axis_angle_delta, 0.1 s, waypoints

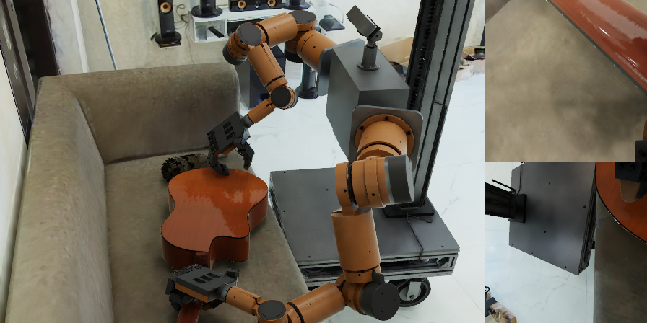R 340 -62 141, -49 4 -87, -70 57 43, 75, tips -94 -68 154, -119 -141 147, -96 -162 145, -37 -90 42, -19 -109 34. L 522 489 27, 11 14 -98, 98 -16 8, 36, tips -99 83 139, -120 142 142, -82 144 143, -38 90 38, -18 109 35. Camera 501 1559 1279, -9 -82 -56, -99 11 0

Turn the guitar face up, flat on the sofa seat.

right position: -0.1 -0.3 -0.3; rotation: -0.79 0.00 0.61 1.0; gripper: 7.5; thumb: 0.0 0.0 0.0; index: 0.0 0.0 -0.2; middle: 0.0 0.0 -0.2; ring: 0.0 0.0 0.1; little: 0.0 0.0 0.0
left position: 0.0 0.0 0.0; rotation: -0.55 -0.75 -0.37 0.1; gripper: 2.1; thumb: 0.0 0.0 0.0; index: 0.1 0.0 0.2; middle: 0.1 0.0 0.1; ring: 0.0 0.0 0.0; little: 0.0 0.0 -0.1
